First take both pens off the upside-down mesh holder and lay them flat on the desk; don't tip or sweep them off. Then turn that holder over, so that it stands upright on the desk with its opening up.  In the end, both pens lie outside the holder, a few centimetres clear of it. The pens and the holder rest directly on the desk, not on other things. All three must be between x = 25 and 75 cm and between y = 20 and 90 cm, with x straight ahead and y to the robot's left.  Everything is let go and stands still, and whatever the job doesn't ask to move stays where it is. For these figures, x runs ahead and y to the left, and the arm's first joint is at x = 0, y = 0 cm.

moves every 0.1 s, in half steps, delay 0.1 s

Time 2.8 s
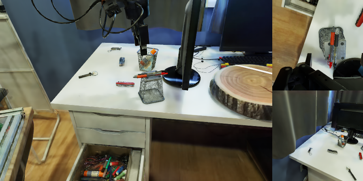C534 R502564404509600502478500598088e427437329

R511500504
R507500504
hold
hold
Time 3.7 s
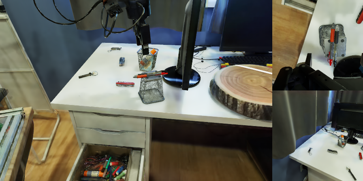C534 R504564405511599502479500598085e428437330

R459552495499500510460
R444570497498500512460
R444566497501500511460
R438570497500500513460
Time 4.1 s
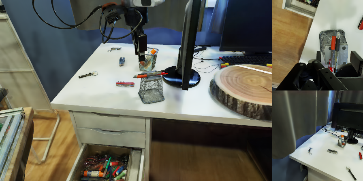C534 R499572404507600500478502598048e430439332

R436572496500502513469
R444558497501502511479
R454562500503502509488
R465562499504502508500
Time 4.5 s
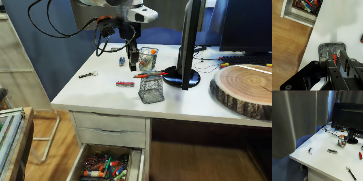C534 R493582404503600498477502597017e433442335

R471550499504502508500
R484542499503504505500
R496534501
R509520505
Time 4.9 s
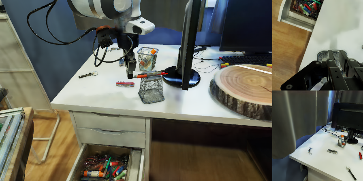C534 R491589404501600499478501597017e436445338

R519510506
R519502506
R519500506
R517500506
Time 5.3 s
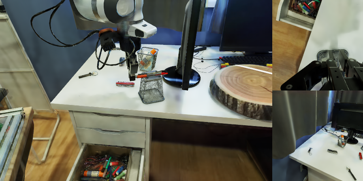C534 R494591404502600500479501598017e438446339

R515500505
R512500502
R513500500
R513498500
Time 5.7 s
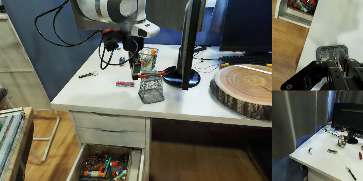C534 R496591406502600500480500598017e439447339

R509498499
R503498497498496506500
R498498493498496506500
R496498492498496506500
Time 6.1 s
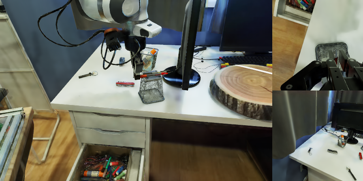C534 R498591406503600501480500598017e439448340

R496498492498496506500
R496498492498496506500
R496498492498498506482
R497498495501500504482
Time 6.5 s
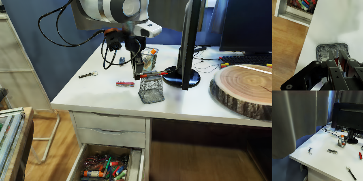C534 R498591406502600500479501598016e439448340

R496498499501500504485
R495498503501500503489
R493498502501500503489
R495500503502500501489
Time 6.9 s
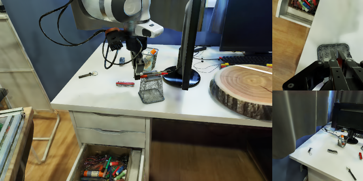C534 R498591405500600500478500598010e440448339

R496500501
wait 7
R497494497
R495488496
R490466492
R486446491
R474436510
